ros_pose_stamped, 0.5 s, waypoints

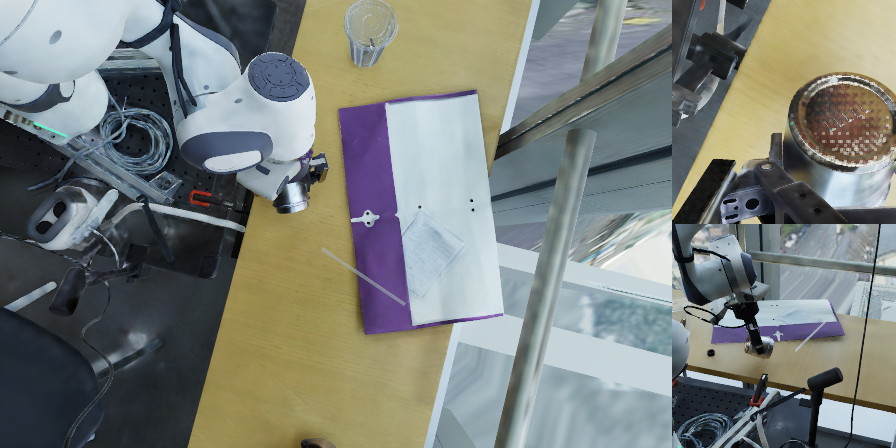R 459 -65 63, 0 -27 -96, 87 47 -14, 67. Camera 569 -139 867, -1 4 -100, 97 25 0
pose: {position: {x: 0.4592, y: -0.0645, z: 0.0630}, orientation: {x: 0.500, y: 0.856, z: -0.118, w: 0.066}}
gripper: {position: 0.0673}

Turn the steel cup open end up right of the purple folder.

pose: {position: {x: 0.4797, y: -0.0419, z: 0.0586}, orientation: {x: 0.561, y: 0.752, z: -0.216, w: 0.268}}
gripper: {position: 0.0500}
